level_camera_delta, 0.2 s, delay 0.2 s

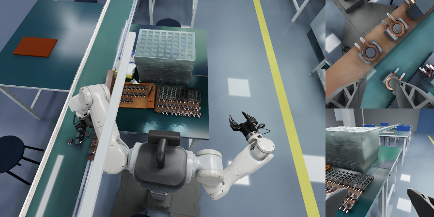R 450 984 511, -27 26 93, 96 1 28, 82. L -473 1192 496, -3 96 -27, -74 -20 -64, 34. Camera 1243, 1 87 49, 100 -2 0

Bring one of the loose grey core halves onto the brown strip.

L497498488521444506501
